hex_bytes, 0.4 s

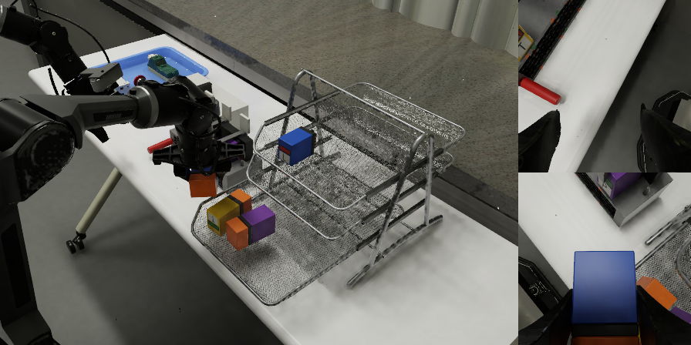R -97 570 744, 5 90 43, 100 -6 2, 46. L -308 587 924, 51 84 -19, -37 2 -93, 69. Camera 704, 0 61 79, 100 -1 0

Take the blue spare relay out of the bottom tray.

99C68D8E49B889B4D8B1C7FB7FB7FE7F87FB7FE4C2
